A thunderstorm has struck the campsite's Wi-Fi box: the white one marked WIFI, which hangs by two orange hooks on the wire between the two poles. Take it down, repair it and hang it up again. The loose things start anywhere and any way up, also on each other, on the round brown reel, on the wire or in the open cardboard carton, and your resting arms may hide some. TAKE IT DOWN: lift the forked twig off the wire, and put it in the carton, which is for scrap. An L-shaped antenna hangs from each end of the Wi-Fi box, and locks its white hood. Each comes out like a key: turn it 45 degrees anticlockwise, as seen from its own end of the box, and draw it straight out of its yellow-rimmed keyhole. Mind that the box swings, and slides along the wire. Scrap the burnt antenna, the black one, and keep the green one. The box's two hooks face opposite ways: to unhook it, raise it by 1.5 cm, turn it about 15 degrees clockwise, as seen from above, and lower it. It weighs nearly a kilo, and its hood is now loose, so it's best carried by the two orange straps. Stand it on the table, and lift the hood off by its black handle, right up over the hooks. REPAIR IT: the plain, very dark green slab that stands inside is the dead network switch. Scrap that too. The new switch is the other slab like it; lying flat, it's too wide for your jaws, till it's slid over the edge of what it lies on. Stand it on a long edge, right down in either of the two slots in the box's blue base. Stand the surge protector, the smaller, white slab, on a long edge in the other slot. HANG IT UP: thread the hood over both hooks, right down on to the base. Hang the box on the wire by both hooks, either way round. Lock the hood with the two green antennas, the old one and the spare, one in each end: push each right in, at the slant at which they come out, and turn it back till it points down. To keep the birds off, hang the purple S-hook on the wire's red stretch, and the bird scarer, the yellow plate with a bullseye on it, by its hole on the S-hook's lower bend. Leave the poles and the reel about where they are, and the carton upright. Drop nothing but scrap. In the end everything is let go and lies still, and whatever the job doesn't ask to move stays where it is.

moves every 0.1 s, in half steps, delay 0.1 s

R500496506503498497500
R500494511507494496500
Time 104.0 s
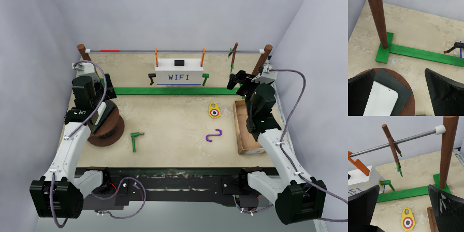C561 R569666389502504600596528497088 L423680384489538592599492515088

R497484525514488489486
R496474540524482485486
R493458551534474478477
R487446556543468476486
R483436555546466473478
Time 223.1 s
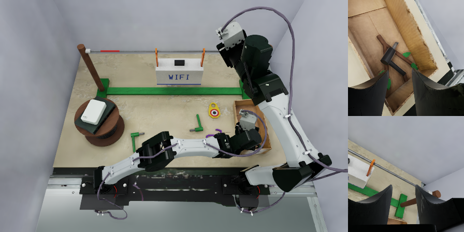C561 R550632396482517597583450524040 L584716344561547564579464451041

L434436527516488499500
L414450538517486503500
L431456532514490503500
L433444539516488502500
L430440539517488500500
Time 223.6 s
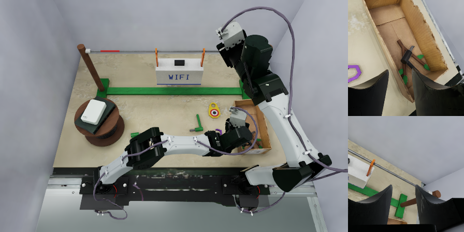C561 R550632396482517597583450524040 L574711350556543571583468454041

L414446540520486503500
L428452532516490502500
L430446537517490500500
L426448538518488502500
L411454540518486505500
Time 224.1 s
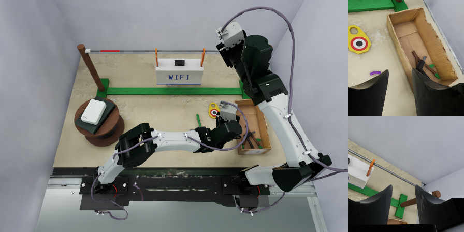C561 R550632396482517597583450524040 L562706356550538578587473458041

L428458532515490505500
L427454534517488503500
L423454535517488503500
L409460537518486508500
L427462531514490506500
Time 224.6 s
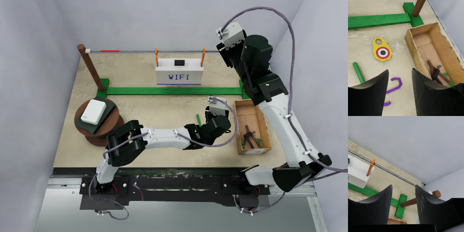C561 R550632396482517597583450524040 L549702364542533585591479463041

R497506503500502503500 L427456534515488505500
R493514504500502506500 L424458534515490505500
R490520504500504508500 L409464535518488508500
R493524504498504510500 L424468528514490506500
R488546508497508514500 L426464529515488505500
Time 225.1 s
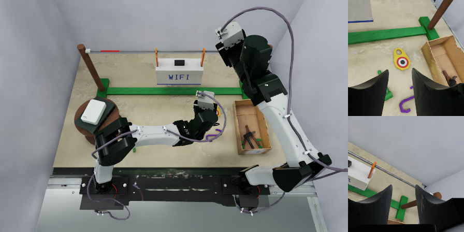C561 R548633396481516597584451524040 L535697372534526590594483470041

R484560510497512520500 L426462529517490506500
R477572511497514525500 L413468533517488509500
R487552507498514521500 L426472527515490507500
R488546508501516527500 L426466529514490506500
R486548511504520530500 L426466527515490507500
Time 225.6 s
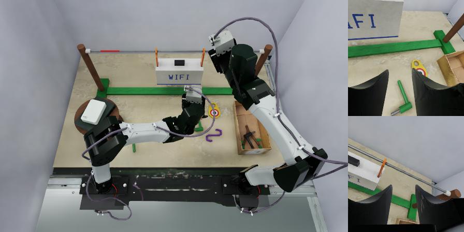C561 R544643398483517597589460522040 L524693379526519595596487476041

R477570514501520535500 L414468532517488509500
R483562511499518528500 L429472524514490506500
R486560514501518530500 L429472524514490506500
R483564517501520530500 L429470524515492507500
R476582518499520534500 L416470531517490509500
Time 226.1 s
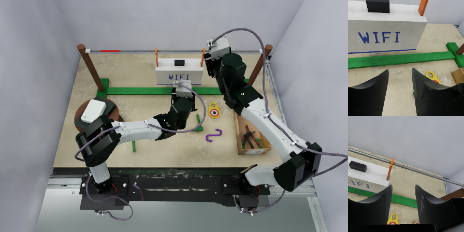C561 R539652399488513598596475515040 L511689386518512598598492483041

R481572515498518527500 L429474524513492507500
R484572518498518527500 L433470522514492506495
R485564519499518528500 L434470521515494507495
R481570521499518531500 L423472526515492510500
R485566517497516523500 L436478520511494509500
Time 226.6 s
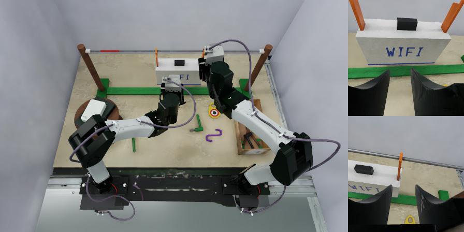C561 R533663403493512599599490508040 L497685394507504600600496493037

R492558521497514517500 L440472524513496507500
R497544525498512516500 L446474521513498507500
R499540528500512514500 L441476525514498509500
R502540526497510511500 L453482520511500509500
R507532521497508506500 L470482518510504507500
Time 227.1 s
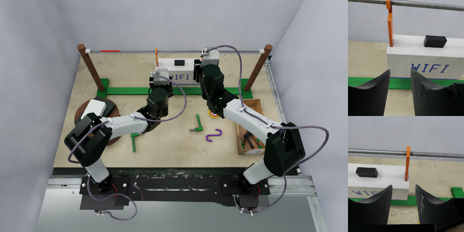C561 R529671407495512599600498505040 L484681401497497600600498503037

R511520517498508504500 L485486517507508507500
R512510516498506504500 L490490518504508507500
R515508516498506504500 L492494518504508507500
R515508516500506503500 L498496516501508507500
R512504516500506503500 L505496514503510506500
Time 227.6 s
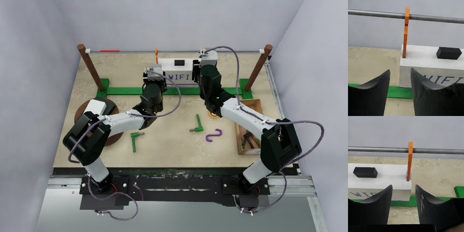C561 R529673409496513599600499504040 L479679405495493600600498505037

R510504513 L510500516501510507500
R510502510 L514500517501510507500
R510502507 L516502520500510506500
R510500507 L517500517500510506500
R510500507 L515500510500510506500
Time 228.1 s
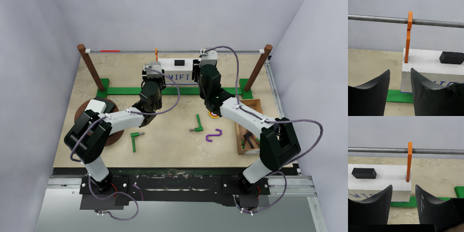C561 R529673409496513599600499504040 L478678408495492600600499505037

R511500509 L515502505500510506500
R511502509 L516506502498510507500
R510502507 L516504502498510507500
R510502507 L514506500497510506500
R510502507 L514506500497510506500
R511502509 L514506500497510506500
R511502509 L514506500497510506500
R510502507 L514506500497510506500
R508504506 L514506500497510506500
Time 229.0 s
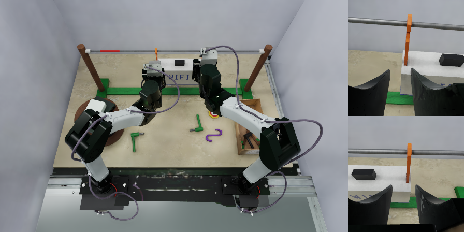C561 R529673410497512599600500503040 L479678409496492600600499504037

R508504506 L511506500498508504500
R507504504 L508504500498506504500
R508502503
R507502502
R507502502
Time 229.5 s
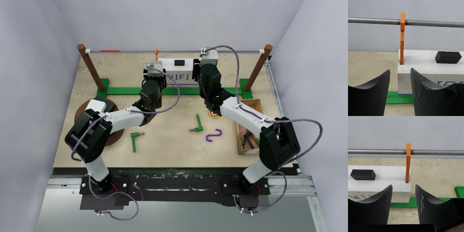C561 R530673410497513599600500503040 L480678409500493600600500500037

R507502502
R507500502
R507502502
R506502503
R507502502
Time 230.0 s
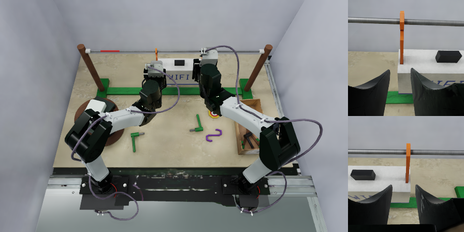C561 R530673410497513599600500503040 L480679409500493600600501500037

R506502503
R506502503
R506502503
R506502503
R506502503
R504500502
R504500502
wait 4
R503500506 L500498506
R503500511 L500496511
R504504527 L501492527
R505506537 L503492538501500499500
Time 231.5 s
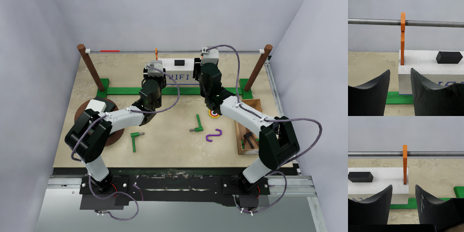C561 R531673412499513599600500501040 L480677410499492600600501501037

R501506530 L505500534
R495508527 L506510533
R490506521 L508512528
R487504524500494500500 L508508528
R490504521 L506508524
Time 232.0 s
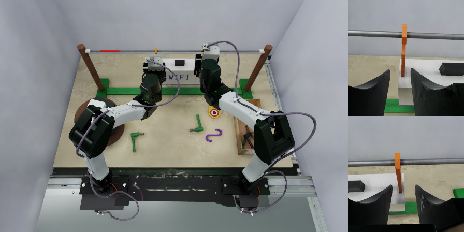C561 R533675418502513599600500498040 L480676416498492600600501502037

R490506518 L507512519
R490508512500494500500 L508514517
R490510512500494500500 L508516517
R490508510501494499500 L507512513
R490506507503494500500 L507512510
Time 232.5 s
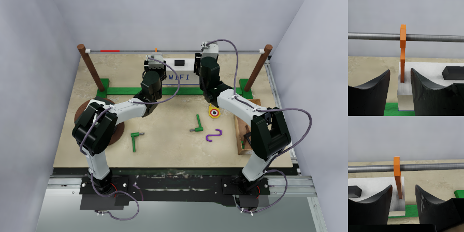C561 R533677421503514599600500497040 L480679419499493600600502501037

R490504504503494500500 L507508507
R490502501503494500500 L506506506
R490504501500492500500 L506504506
R492506500499492499500 L504500504
R492508500499494499500 L504500504
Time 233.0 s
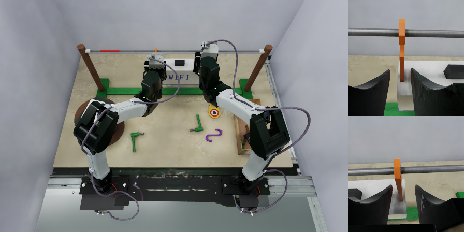C561 R533677422502512599600501498040 L480680420499493600600502501037

R492508497499494499500 L506500503
R490508498497494497500 L506498503
R490508498499494499500 L504498504
R490508498499494499500 L506500503
R490508498499494499500 L506498503
R492508497499494499500 L504500504
R492506497499494499500 L504500504
R492506497499494499500 L506498503
R492506497 L506498503
R493506498 L506498503
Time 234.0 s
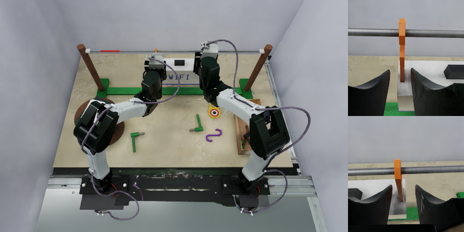C561 R532677422501512599600501498040 L480680420499493600600502501037

R494506497 L504498504
R494506497 L506500503
R494506497 L504498502
R494508497 L504498502
R494506497 L504498502
R494506497 L504500502
R496506498 L504500502
R497506497 L504500502
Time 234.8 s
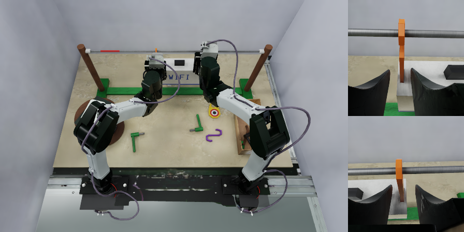C561 R532677422501512599600501499040 L480680420499493600600502501037

R497506497 L504498502
R497506497 L504500502
R497506497
R497506497497498497461 L504500502503502497463
R497506497499498499461 L503500500503502497463
R497506497499498499474 L503500500503502497477
R499506499 L500500500501500499494
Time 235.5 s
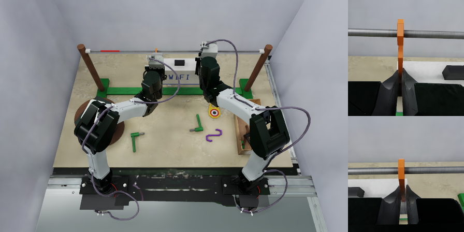C561 R531677422499512599600501501006 L480680420500493600600501500006

R500506497499500499495 L500500500500500500494
R500506497499500499495 L500500500501500499494
R500506497
R500506497
R500506497
R500506497
R500506497
R500506497
R500506497
R500506497
R500506497
R500506497
R501506499
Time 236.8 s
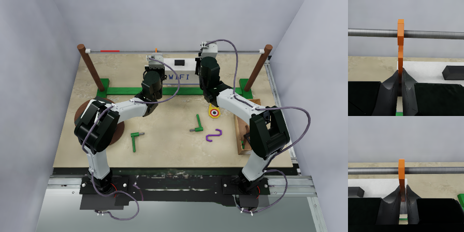C561 R531677422499512599600501501006 L480680420500492600600500500006

R501506499
R501498499 L499492499499500501494
R500490497496500498495 L499484499497500500494
R502480496493500498495 L499476496494500500494
R503470494490500498495 L499466496492500500494
R502462493489500500495 L500458494490500501494
R502454493492500500495 L499452493492500500494
R502454493 L499452493
